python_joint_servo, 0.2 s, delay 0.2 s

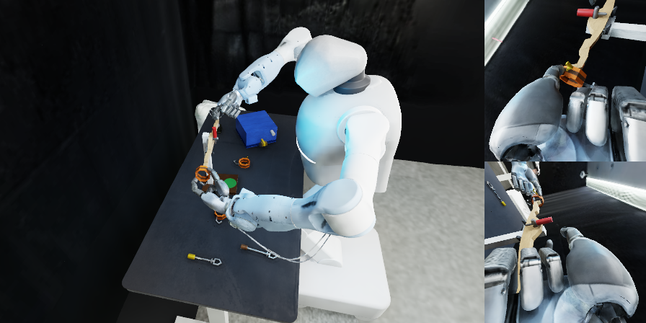R joints 122 -52 -36 105 21 -4 -7, 491 -49 332, 3 100 1, -55 0 84, 32, tips -54 -73 198, -50 -110 198, -27 -76 98, -7 -80 92, 11 -87 83. L joints 90 -73 -24 98 12 6 22, 506 242 266, 37 -88 29, 71 7 -70, 49, tips -52 68 199, -53 129 200, -22 76 100, -3 78 94, 16 85 83. Camera 309 932 973, 7 -74 -67, -100 -10 0
right.servo_j([2.129, -0.914, -0.628, 1.829, 0.375, -0.074, -0.130])
right.gripper.move(0.032)
right.move_thumb(-0.054, -0.073, 0.198)
right.move_index(-0.050, -0.110, 0.198)
right.move_middle(-0.027, -0.076, 0.098)
right.move_ring(-0.007, -0.080, 0.092)
right.move_little(0.011, -0.087, 0.083)
left.servo_j([1.575, -1.279, -0.421, 1.704, 0.217, 0.106, 0.382])
left.gripper.move(0.049)
left.move_thumb(-0.052, 0.068, 0.199)
left.move_index(-0.053, 0.129, 0.200)
left.move_middle(-0.022, 0.076, 0.100)
left.move_ring(-0.003, 0.078, 0.094)
left.move_little(0.016, 0.085, 0.083)

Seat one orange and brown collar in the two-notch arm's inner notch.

right.gripper.move(0.034)
left.servo_j([1.568, -1.244, -0.418, 1.733, 0.227, 0.048, 0.401])
left.gripper.move(0.001)
